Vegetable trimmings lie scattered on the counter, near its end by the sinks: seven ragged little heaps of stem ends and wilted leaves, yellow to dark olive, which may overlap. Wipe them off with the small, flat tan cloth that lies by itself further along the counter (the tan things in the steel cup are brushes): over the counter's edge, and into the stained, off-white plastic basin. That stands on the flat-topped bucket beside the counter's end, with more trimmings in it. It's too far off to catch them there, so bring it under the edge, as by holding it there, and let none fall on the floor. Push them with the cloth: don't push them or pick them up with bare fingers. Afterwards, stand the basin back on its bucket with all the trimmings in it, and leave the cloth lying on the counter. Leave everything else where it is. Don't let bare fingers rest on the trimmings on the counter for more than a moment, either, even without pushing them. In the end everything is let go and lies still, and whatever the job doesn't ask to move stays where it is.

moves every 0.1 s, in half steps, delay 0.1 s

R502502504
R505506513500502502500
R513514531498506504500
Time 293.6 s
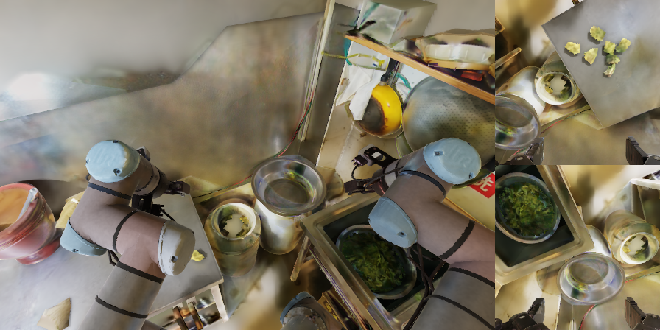C546 R581637357500587549400500501087 L437641360500589546400497505088

R520524554499508508500
R525536578499512512500
R529550601498516514500
R528568626498520518500
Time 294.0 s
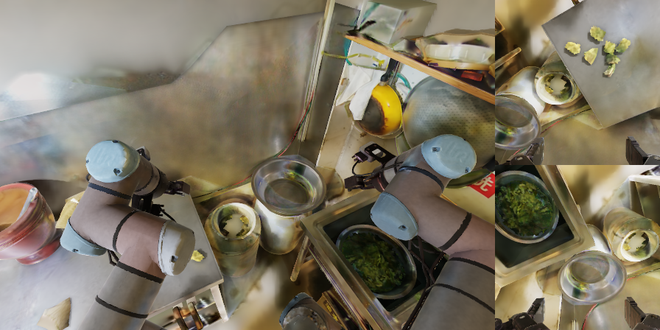C546 R583640363499587548400496504087 L437641360500589546400497505088

R522588646496524521500
R512610668496526523500
R498632683495528525500
R479658695495532527500
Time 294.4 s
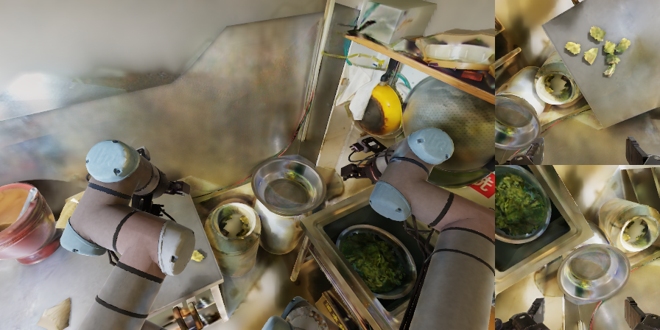C546 R586650381496588547402488514087 L437641360500589546400497505088

R476628651496524521500
R457648656494526523500
R434670656494528523500
R407704667493532525500
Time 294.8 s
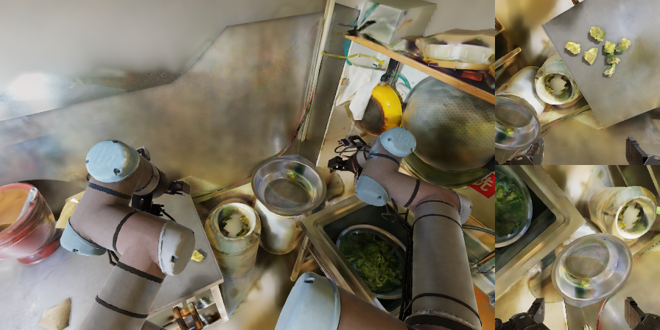C546 R583667402492588546406478526087 L437641360500589546400497505088

R420670631494526521500
R397694628492528523500
R372716618492530523500
R393674590494524519500
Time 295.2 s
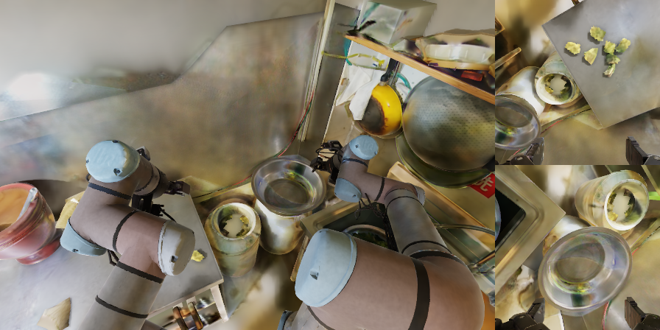C546 R572690419489589545412471538087 L437641360500589546400497505088

R368704585492528521500
R345726571492530523500
R373684550494524519500
R349710538492526521500
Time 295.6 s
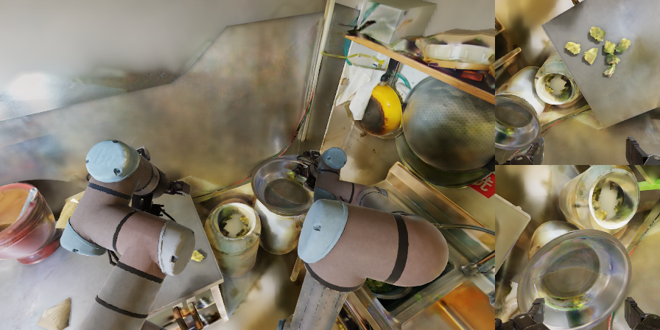C546 R556715429487589543420464548087 L437641360500589546400497505088

R333728520490528521500
R364684511492524517500
R346704493492526519500
R336716474492528519500
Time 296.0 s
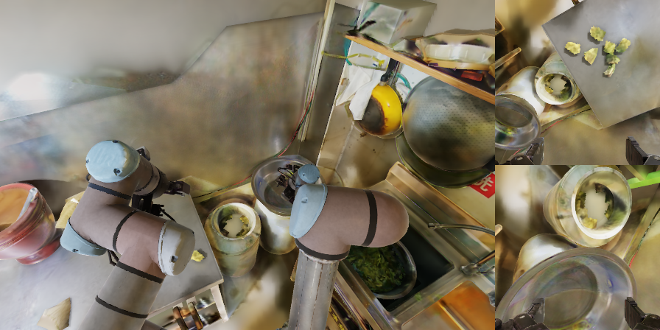C546 R538739432484589542429460558087 L437641360500589546400497505088

R368672474494522515500
R358686455492524517500
R357690439492524517500
R350700420492526519500
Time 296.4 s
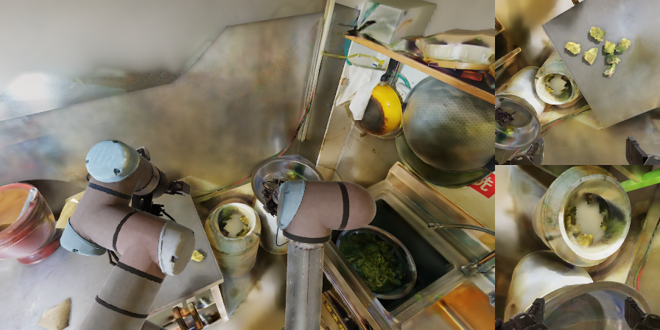C546 R521761428482589541438457566087 L437641360500589546400497505088

R384658432494520515500
R389652422493520513500
R399642418493518513500
R404636414493518513500
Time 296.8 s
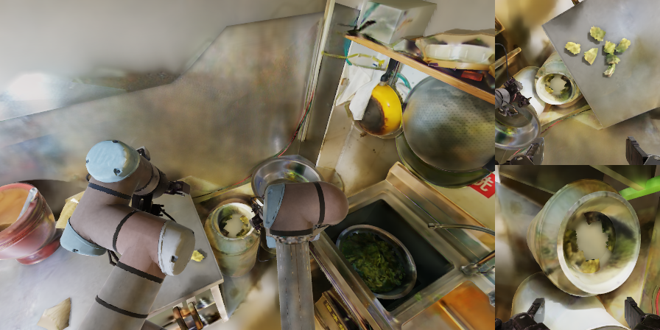C546 R506782419480589540447456572087 L437641360500589546400497505088

R414624415493516511500
R430604425495514511500
R449576441495510507500
R468550461496506504500
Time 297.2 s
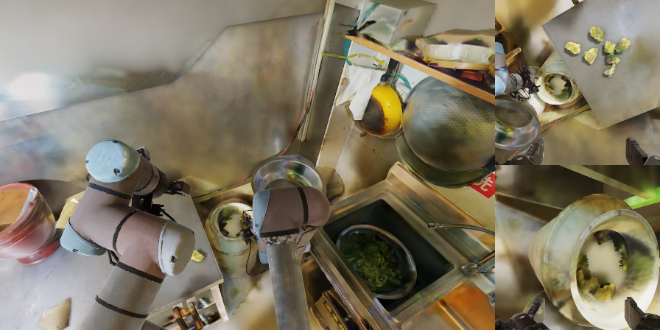C546 R496796410478589539454455577087 L437641360500589546400497505088

R481528476
R491514487
R495508494
R498504496
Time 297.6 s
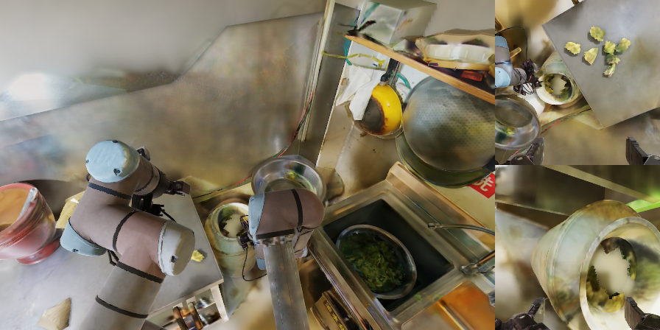C546 R494799407478590538456456578087 L437641360500589546400497505088

hold
hold
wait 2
R490528517
R469596550
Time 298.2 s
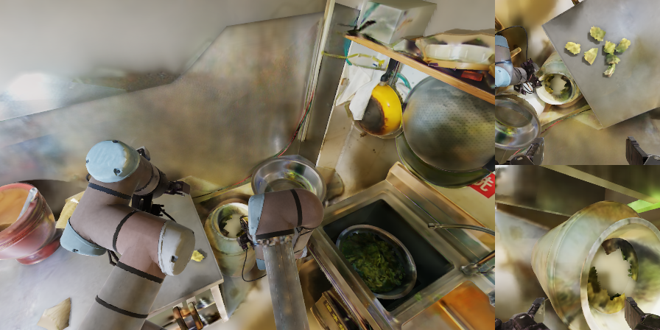C546 R494800407478590538456456578087 L437641360500589546400497505088

R448662576
R444680576
R454646559
R470598535
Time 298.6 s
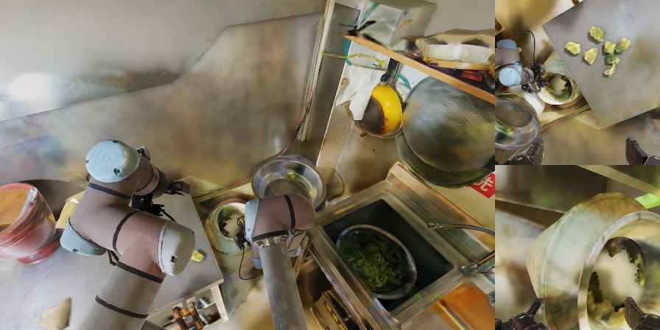C546 R488817415478590539456456578087 L437641360500589546400497505088

R484556518
R493528509
R496512504
R498506502
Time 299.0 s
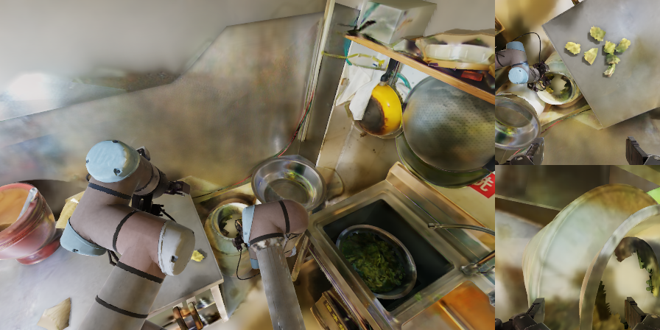C546 R486824417478590538456456578087 L437641360500589546400497505088

hold
hold
hold
hold
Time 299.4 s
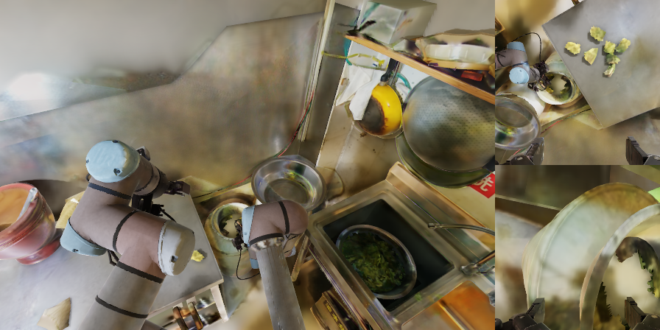C546 R486824417478590538456456578087 L437641360500589546400497505088

hold
R500498500500500500460 L500500500500500500460
R500498500500500500460 L500500500500500500460
R500498500500500500460 L500500500500500500460
hold
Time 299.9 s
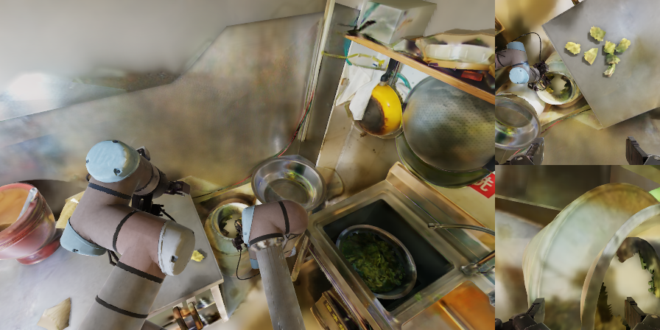C546 R486824417478590538456456578073 L437641360500589546400497505075

R500498502502500500460 L500500500500500500460
R500498502500500500460 L500500500500500500460
R500498502500500500460 L500500500500500500470
R500498502500500500460 L500500500500500500470
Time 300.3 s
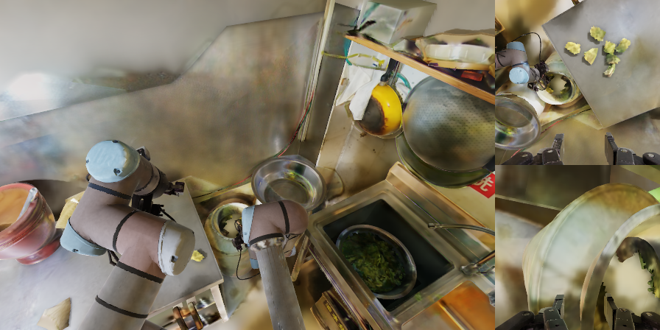C546 R486824417478590538456456578036 L437641360500589546400497505038

R500500500500500500464 L500500500500500500480
R500500500500500500479 L500500500500500500494
R500502500500500500486
R500502500500500500486
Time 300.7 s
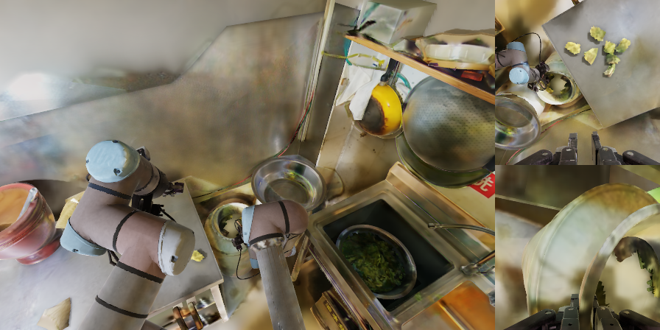C546 R486824418478590539456456578014 L437641360500589546400497505018

R500502500500500500486
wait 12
R499462488500492500490
R498422478500484500490
R491388455500468500490
R486364441500456500490
R481358420500446500490
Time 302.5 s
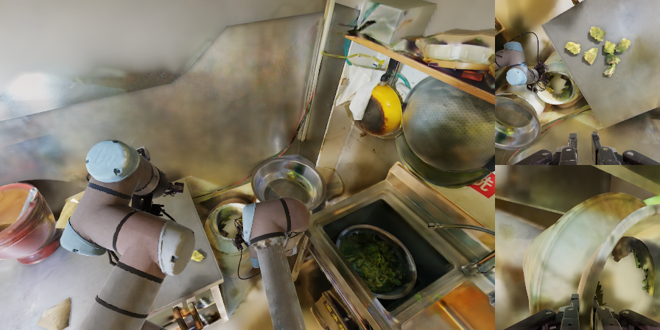C546 R486815414475590536449456574014 L437641360500589546400497505018

R478358408500440502490
R475360400500436502490
R474360394500434502490
R474362392502434502490
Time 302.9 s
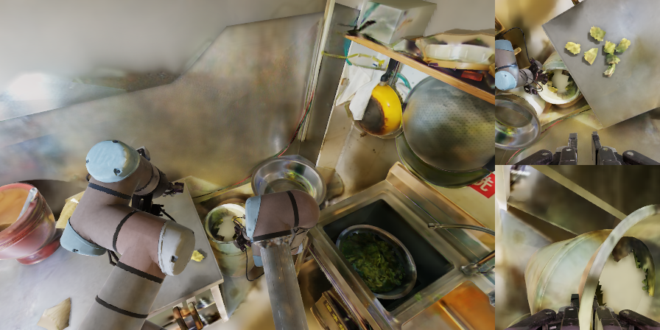C546 R483799403467590529432456559014 L437641360500589546400497505018

R474362392502434502490
R481394418502450500490
R488426443500466500490
R492456467500480500490
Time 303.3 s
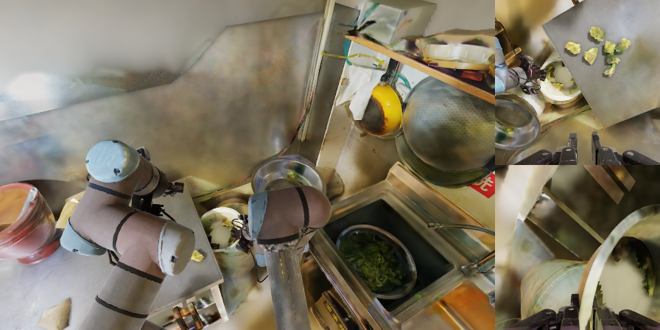C546 R480784392460590520420456541014 L437641360500589546400497505018

R496478482500490500490
R497488492
R498492496
R498496498
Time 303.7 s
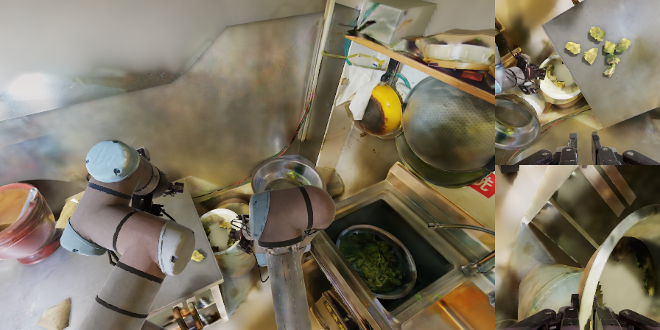C546 R480782390460590518418456537014 L437641360500589546400497505018

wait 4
L496502502500498500500
L481510510498490498500
L460524522496478496500
L429540536491462493500
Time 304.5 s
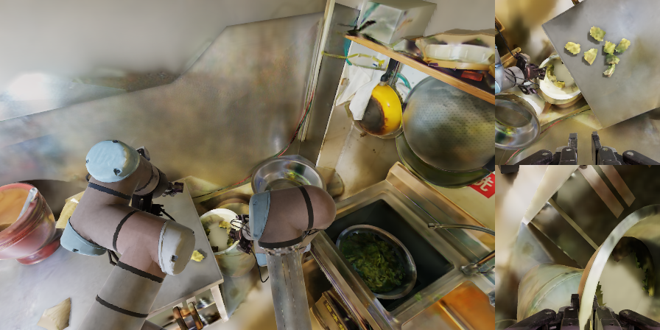C546 R480781389459590518418456537014 L436641361499589546400498503018

L396560545487446491500
L359582552485430488500
L320602550482416484500
L281622542482402482500
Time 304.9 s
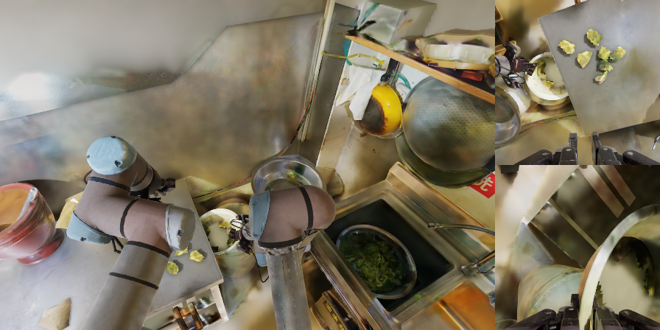C546 R480781390460590518418456537014 L423649367492591540402501479018

L320600528484422486500
L294616510484414484500
L269632487484406482500
L311608482488424485500
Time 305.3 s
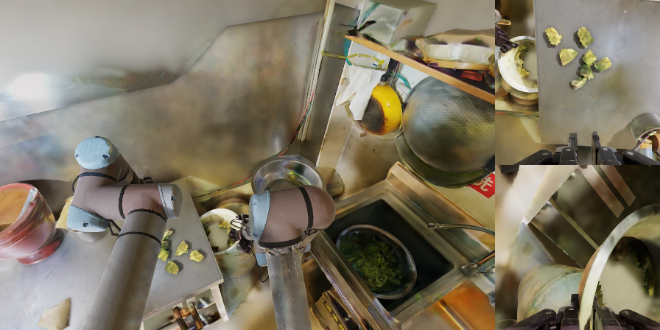C546 R480781390460590518418456537014 L399663370486595529416504446018

L278632456488412481500
L256652424488402479500
L301626431490422483500
L279648395490410481500
